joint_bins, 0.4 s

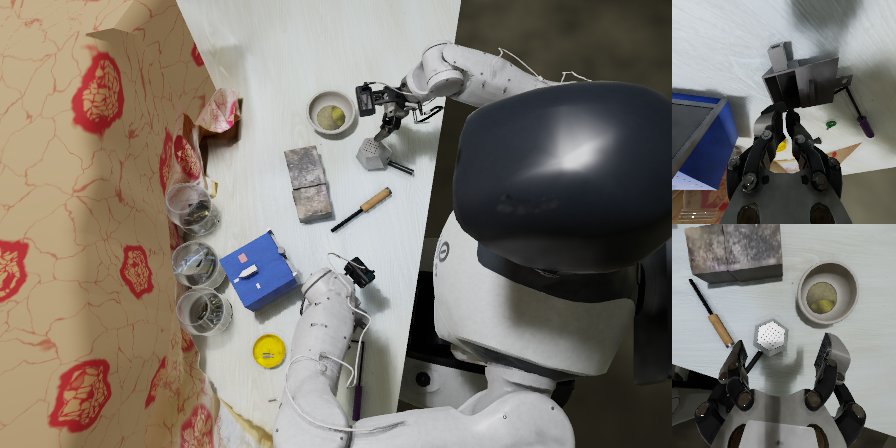R joints -125 -54 129 -129 -37 -21 65, 294 -394 143, 54 20 -82, 35 -94 1, 100. L joints -15 -72 42 -106 34 -28 -42, 300 91 69, -1 1 -100, -81 59 1, 0. Camera 269 191 1206, 6 -27 -96, -98 -20 0

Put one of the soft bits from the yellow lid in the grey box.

128 128 128 128 128 128 128 213 130 135 127 130 108 145 119 36
